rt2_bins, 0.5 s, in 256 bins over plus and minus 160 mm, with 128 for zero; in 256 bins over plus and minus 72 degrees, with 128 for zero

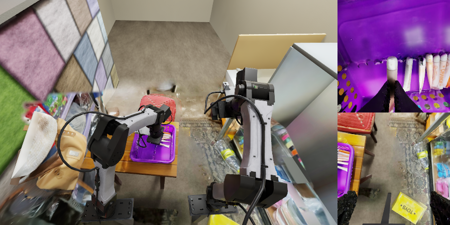R 276 -275 308, 43 0 -90, -1 -100 -1, 94. L 296 19 56, -2 1 -100, 95 -30 -3, 7. Camera -125 -19 810, 64 -4 -76, -5 -100 1

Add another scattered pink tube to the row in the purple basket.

0 128 128 128 128 128 128 0 127 124 116 128 128 134 249
